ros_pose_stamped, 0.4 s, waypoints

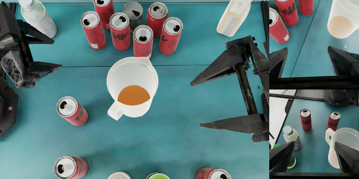R -65 -98 391, -14 85 -50, 99 16 0, 64. L 97 205 224, 28 -73 -63, -93 -36 1, 64. Camera -165 6 807, 28 1 -96, 0 -100 -1
right_pose: {position: {x: -0.0652, y: -0.0981, z: 0.3905}, orientation: {x: -0.560, y: -0.660, z: -0.324, w: 0.381}}
right_gripper: {position: 0.0638}
left_pose: {position: {x: 0.0967, y: 0.2047, z: 0.2237}, orientation: {x: 0.745, y: -0.507, z: 0.354, w: 0.248}}
left_gripper: {position: 0.0638}

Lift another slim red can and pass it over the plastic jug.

right_pose: {position: {x: -0.0677, y: -0.0848, z: 0.3549}, orientation: {x: -0.542, y: -0.643, z: -0.350, w: 0.413}}
right_gripper: {position: 0.0646}
left_pose: {position: {x: 0.0422, y: 0.2109, z: 0.2339}, orientation: {x: 0.713, y: -0.595, z: 0.283, w: 0.242}}
left_gripper: {position: 0.0646}
